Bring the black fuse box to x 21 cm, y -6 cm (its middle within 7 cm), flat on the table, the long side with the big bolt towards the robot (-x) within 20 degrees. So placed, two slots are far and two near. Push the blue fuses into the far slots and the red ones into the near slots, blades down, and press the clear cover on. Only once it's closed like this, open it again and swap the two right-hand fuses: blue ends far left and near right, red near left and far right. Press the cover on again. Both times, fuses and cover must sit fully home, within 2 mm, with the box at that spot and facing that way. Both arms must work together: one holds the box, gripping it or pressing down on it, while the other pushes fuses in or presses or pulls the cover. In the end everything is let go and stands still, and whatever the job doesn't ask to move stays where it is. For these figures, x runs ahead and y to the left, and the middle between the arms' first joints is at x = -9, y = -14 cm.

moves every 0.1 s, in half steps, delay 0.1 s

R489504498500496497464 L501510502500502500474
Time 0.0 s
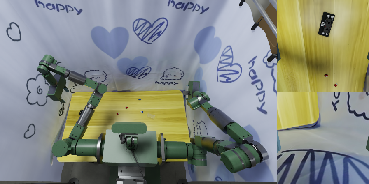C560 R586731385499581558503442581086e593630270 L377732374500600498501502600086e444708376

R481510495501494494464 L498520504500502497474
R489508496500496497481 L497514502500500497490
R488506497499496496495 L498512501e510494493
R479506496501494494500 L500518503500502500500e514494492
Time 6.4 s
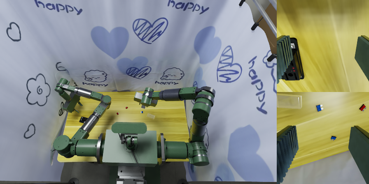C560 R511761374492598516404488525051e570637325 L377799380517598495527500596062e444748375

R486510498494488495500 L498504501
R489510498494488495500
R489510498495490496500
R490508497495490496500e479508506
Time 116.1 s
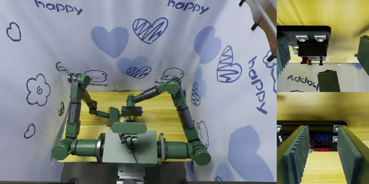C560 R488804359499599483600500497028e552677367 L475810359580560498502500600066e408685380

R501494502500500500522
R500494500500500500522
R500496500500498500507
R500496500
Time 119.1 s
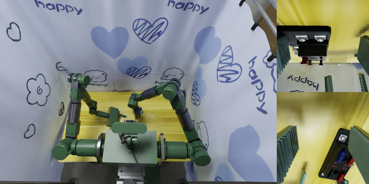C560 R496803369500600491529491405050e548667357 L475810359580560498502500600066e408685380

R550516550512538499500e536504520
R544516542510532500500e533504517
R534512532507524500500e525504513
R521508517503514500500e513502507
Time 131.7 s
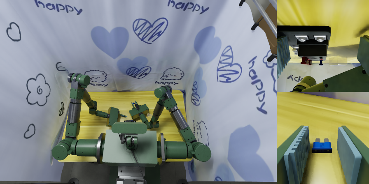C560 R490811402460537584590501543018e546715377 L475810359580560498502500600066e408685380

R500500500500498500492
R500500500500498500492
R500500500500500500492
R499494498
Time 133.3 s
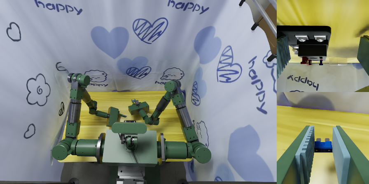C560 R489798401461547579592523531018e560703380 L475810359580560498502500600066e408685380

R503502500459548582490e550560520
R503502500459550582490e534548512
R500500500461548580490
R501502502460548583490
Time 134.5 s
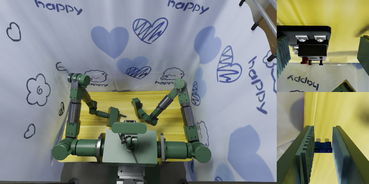C560 R488799394466566567521575437018e569702382 L475810359580560498502500600066e408685380

R495496474478500491490e477418470
R496496485486500495490e467420467
R496494488490498493490
R496498478483498491490
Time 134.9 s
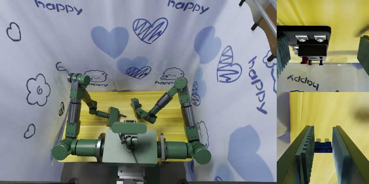C560 R488798390469575559525566429018e566690377 L475810359580560498502500600066e408685380

R495496474478500491490e483440468
R496498485486500495490e479446469
R496496488491498494490
R497498477483498491490
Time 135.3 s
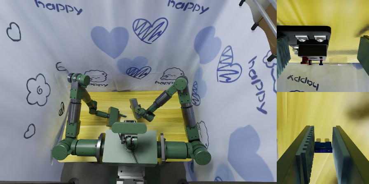C560 R487798384474584547529553421018e563679371 L475810359580560498502500600066e408685380

R495496474478500491490e482452466
R496496485486500495490e480458467
R497496487488500494490
R497498477481500492490
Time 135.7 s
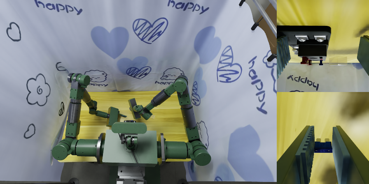C560 R486798380478591535532541414018e560673367 L475810359580560498502500600066e408685380

R495498474478500491490
R497498487488500494490e484480479
R496498485488500494490e484482482
R497498477481500492490
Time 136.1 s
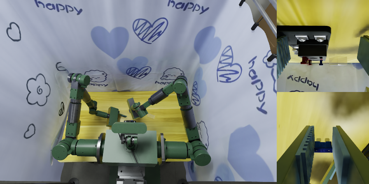C560 R485797375483596523535528411018e558671365 L475810359580560498502500600066e408685380

R497498472478500491490
R498500484486500495490e493500498
R498500484486502495490e489498496
R497498477483500491490
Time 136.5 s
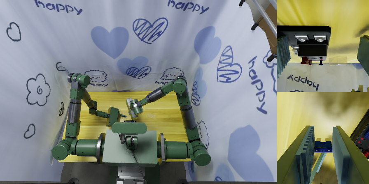C560 R484797370488599510536514408018e558672366 L475810359580560498502500600066e408685380

R495498474480500490490
R498500484486500495490
R498500484486500495490e486500495
R497498480484498492490e478500491
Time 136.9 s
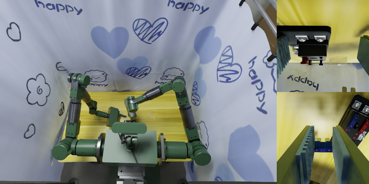C560 R483797365493600497537499407018e557676368 L475810359580560498502500600066e408685380

R497498482484500492490
R498500484485500494490
R498500484488500494490e485504497
R499500486489500496490e480496490
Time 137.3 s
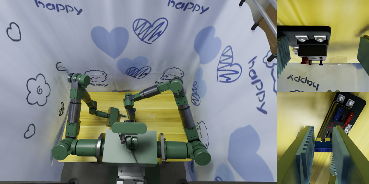C560 R482796361498599485537487408018e555678368 L475810359580560498502500600066e408685380

R500500493495500496490
R500500500499454506490
R501500502501410514490
R501500502501404517490e513516513
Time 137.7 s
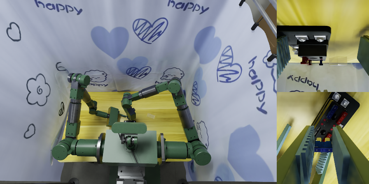C560 R482796360500599483560486421018e553680369 L475810359580560498502500600066e408685380

R501500502501404517490e503500500
R501500502501406514490
R501502502501404514490
R497506502500448510490
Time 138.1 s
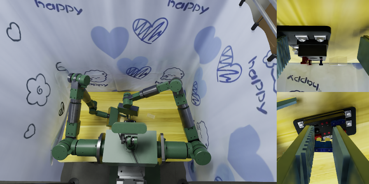C560 R482796359500599484599498485018e555682371 L475810359580560498502500600066e408685380

R497510502501494502490e482484483
R497510502e475476477
R497508502
R498508504
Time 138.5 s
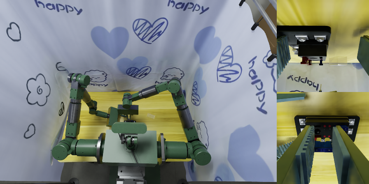C560 R482798360499599484600500498018e553680369 L475810359580560498502500600066e408685380

R497508502
R498506501e485488487
R498506501e483486485
R498506504
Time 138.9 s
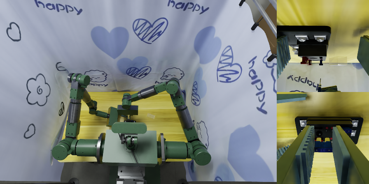C560 R481799360499599484600500498018e550680367 L475810359580560498502500600066e408685380

R500506503
R498504501
R498504501
R500504503e488494491
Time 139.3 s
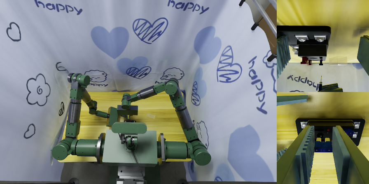C560 R481800360499599484600500498018e549680367 L475810359580560498502500600066e408685380

Re490492490
R500502503
R498504501
R498504501
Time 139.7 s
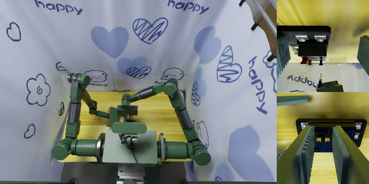C560 R480801360499599484600500498018e548679366 L475810359580560498502500600066e408685380

R500504503
R500504503
R498506501
R498504501
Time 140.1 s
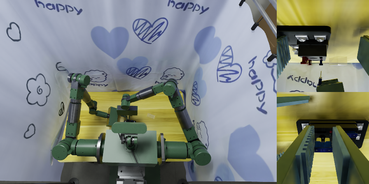C560 R480802360499599484600500498018e547680366 L475810359580560498502500600066e408685380

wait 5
R500502500
R498504501
R497506500
R499506498
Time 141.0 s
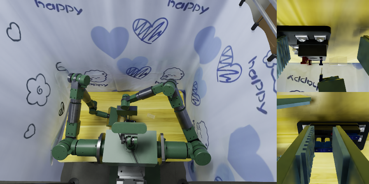C560 R479803360500599484600500498018e547680366 L475810359580560498502500600066e408685380

R499504498
R497504500
R497504500
R499504498
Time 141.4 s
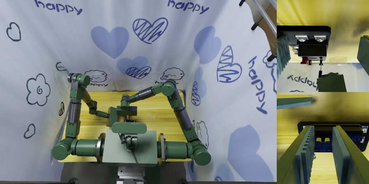C560 R479803360500599484600500498018e546681366 L475810359580560498502500600066e408685380

R499504498
R499504498
hold
hold
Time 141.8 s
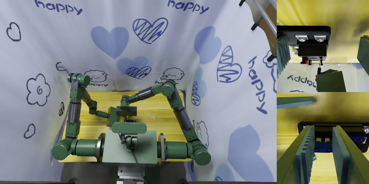C560 R479804359500599484600500498018e545681366 L475810359580560498502500600066e408685380

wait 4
R500502500
R498504501
R498506501
R500506500
R500506500
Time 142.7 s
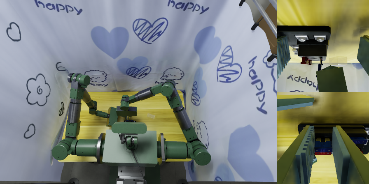C560 R479805360500599484600500498018e545682366 L475810359580560498502500600066e408685380

hold
R500504500
R500504500
R500504500
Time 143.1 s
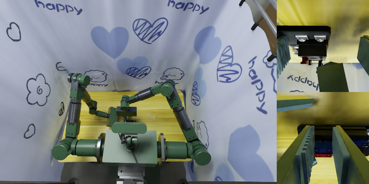C560 R479806360499599484600500498018e545682366 L475810359580560498502500600066e408685380

R500504500
R501504502
R501504502e503510508
R500504500
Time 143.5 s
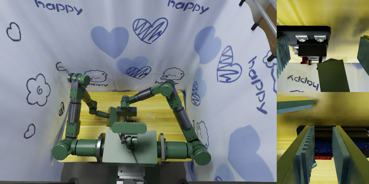C560 R479807360500599484600500498018e545683366 L475810359580560498502500600066e408685380

R499506498
hold
R500504500
R500504500
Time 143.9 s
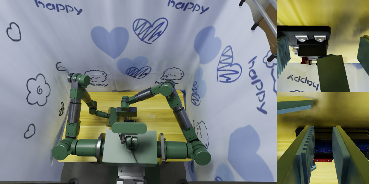C560 R479808360500599484600500498018e545684367 L475810359580560498502500600066e408685380

R500504500
hold
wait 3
R498500501500500500514
R500500500498500501510
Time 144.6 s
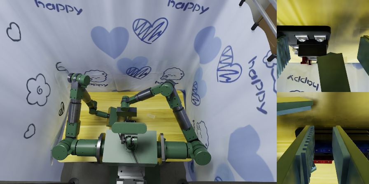C560 R478808360499599484600501498026e545684367 L475810359580560498502500600066e408685380

hold
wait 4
R500494500
R500490500
R500482500
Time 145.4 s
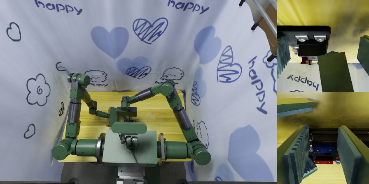C560 R478808360499599484600501498028e545684367 L475810359580560498502500600066e408685380

R503474500
R503474500
R503476500500500500540
R506476501500500500540
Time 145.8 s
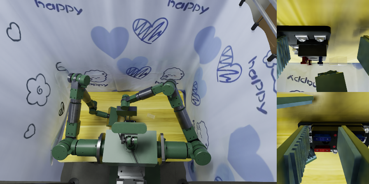C560 R479803359499599483600500498036e547682367 L475810359580560498502500600066e408685380

R508474501500500500540
R508474501500500500522
R507478502500500500505e503476485
R504488502e497482487
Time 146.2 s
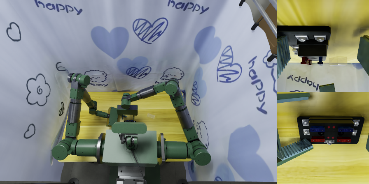C560 R481797360499599483600500498086e550678366 L475810359580560498502500600066e408685380

hold
hold
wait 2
R509504498e498492494
R539516495500504497500e499470478
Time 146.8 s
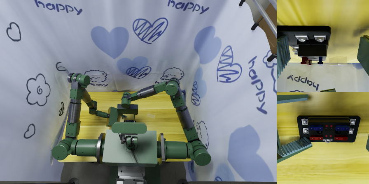C560 R481797360499599483600500498086e550675364 L475810359580560498502500600066e408685380

R576526497504510495500e497448460
R608528503506518495500e496432442
R629520517512526496500e498424431
R638506533518532497500e497428424
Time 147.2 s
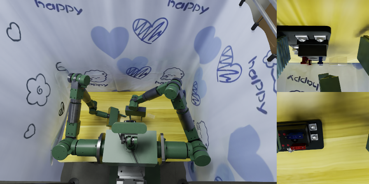C560 R504803360500599488599498485086e549663353 L475810359580560498502500600066e408685380

R632494538519534498500e497438427
R608486536517530499500e497454440
R567486525513518500500e498472461
R526492511506508501500e498490484
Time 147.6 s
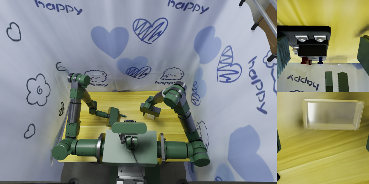C560 R526801367500600500594500465086e549653342 L475810359580560498502500600066e408685380

R502498503
hold
hold
hold
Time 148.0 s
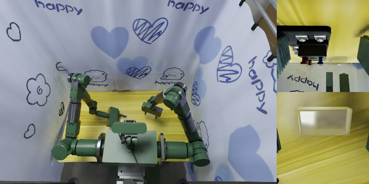C560 R527801367499600500593500464086e548652340 L475810359580560498502500600066e408685380

R502508503
R502516506
R502522506
R503526508
R504522505e504516525
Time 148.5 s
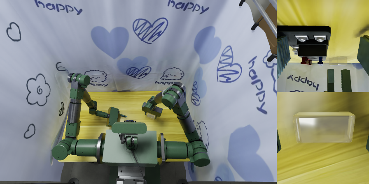C560 R527805369499600500593501464086e547654342 L475810359580560498502500600066e408685380

R501520502e505516524
R500522500
R502518499
R502514499
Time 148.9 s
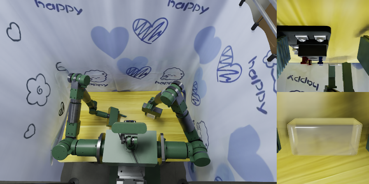C560 R527809369499600500593501464086e546657346 L475810359580560498502500600066e408685380

R500508500499500498468
R500502500499500498468e508502507
R500500500500500500485e509500506
R500500500500498500489
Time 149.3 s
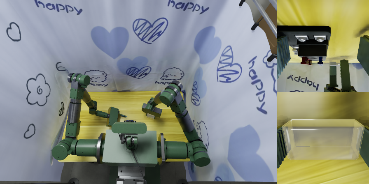C560 R527810369500600500593500464066e546659347 L475810359580560498502500600066e408685380

R500500500500500500489
R502500499500500500489
R500492497
R500484497
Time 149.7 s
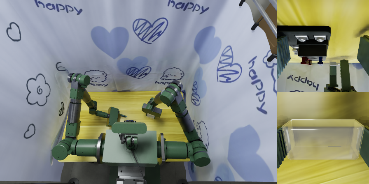C560 R527810369500600500593500465066e547658347 L475810359580560498502500600066e408685380

R497478500
R496474501
R494472499e537484502
R494472499e541484504
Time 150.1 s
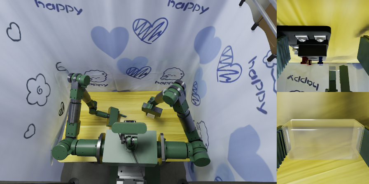C560 R527806369500600500593500464066e550656346 L475810359580560498502500600066e408685380

R493472500
R496484501
R494484499
R495476496
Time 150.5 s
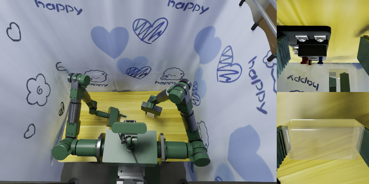C560 R526801369500600500594500465066e555653346 L475810359580560498502500600066e408685380

R494472499e537488502
R494478499e536492508
R496490501
hold
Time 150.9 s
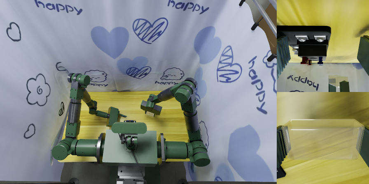C560 R525796368500600500594500465066e560651346 L475810359580560498502500600066e408685380

hold
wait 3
R456500491500488503490e479506499
R359496464495462506490e438524502
R296494427490444510490e412542504
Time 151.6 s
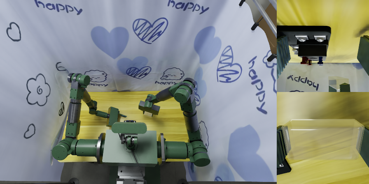C560 R510795365498600498597502478066e556653346 L475810359580560498502500600066e408685380

R336496424492456509490e428536502
R435500461495482504490e467516500
R491502492
hold
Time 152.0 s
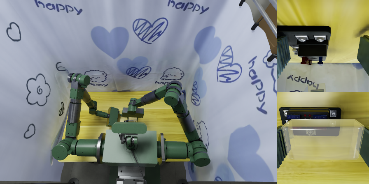C560 R490795355494600493600506497066e546658346 L475810359580560498502500600066e408685380

hold
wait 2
R494504499
R490508500
R491508502
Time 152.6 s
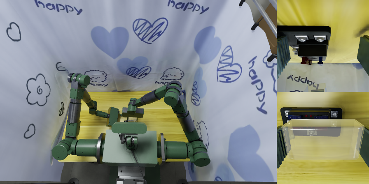C560 R489795355494600493600506497066e545658346 L475810359580560498502500600066e408685380

R493506500
R492508499
R492508499e502514516
R494506499e507514520
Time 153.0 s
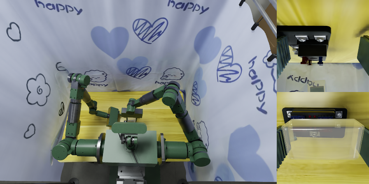C560 R487797355495600493600505497066e544660347 L475810359580560498502500600066e408685380

R494506499
R496504501
R497506500
R497506500
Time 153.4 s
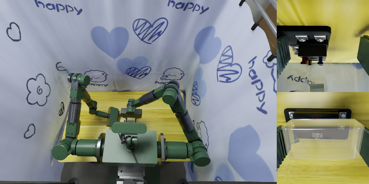C560 R486798355494600493600506497066e544661349 L475810359580560498502500600066e408685380

R497504500e507510515
R496504501e509512518
R497504500
R497504500
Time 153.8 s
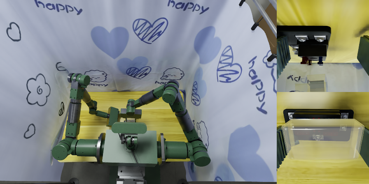C560 R486799355494600493600505497066e544663351 L475810359580560498502500600066e408685380

R497504500
R497504500
Re507510512
R498504501e509510516
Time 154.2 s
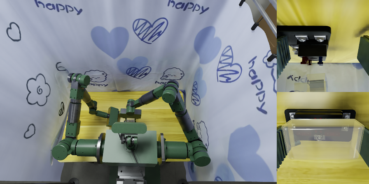C560 R485800355495600493600505497066e544664352 L475810359580560498502500600066e408685380

R497504500
R497504500
R497504500
R499504498
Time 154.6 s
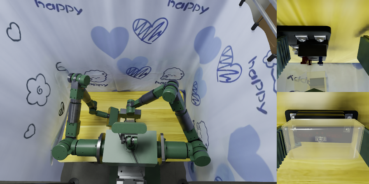C560 R485800356494600493600506497066e545665353 L475810359580560498502500600066e408685380

Re506508511
Re506508511
hold
hold
